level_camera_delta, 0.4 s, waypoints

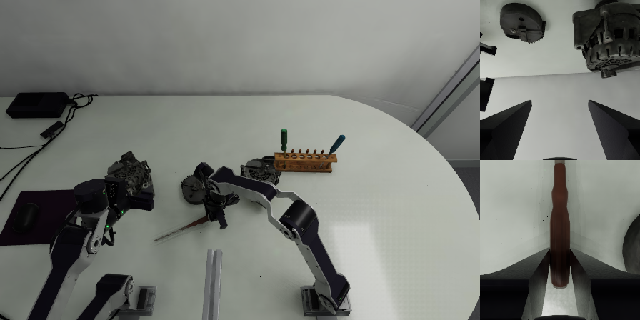R -105 852 339, -28 95 -13, -42 -1 91, 18. L -291 644 350, 14 54 83, -99 0 17, 76. Camera 888, 0 82 57, 100 0 0

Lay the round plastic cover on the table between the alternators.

R499516500500500500482 L481484488508494499501
